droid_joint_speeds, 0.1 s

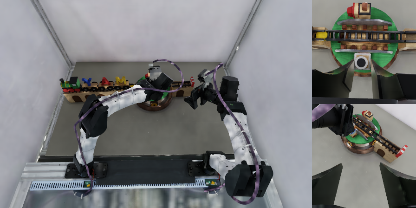R joints -5 56 52 -25 -45 -23, 295 -217 251, 66 67 -35, 71 -70 1, 84. L joints -52 118 101 -34 -42 -40, 399 -37 151, 81 4 -58, 6 -100 1, 32. Camera -184 -23 902, 54 -2 -84, -2 -100 2

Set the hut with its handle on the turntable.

[0.00, 0.00, 0.00, 0.00, 0.00, 0.00, 0.00, 0.00, 0.01, 0.02, -0.01, 0.00, 0.00, 0.79]
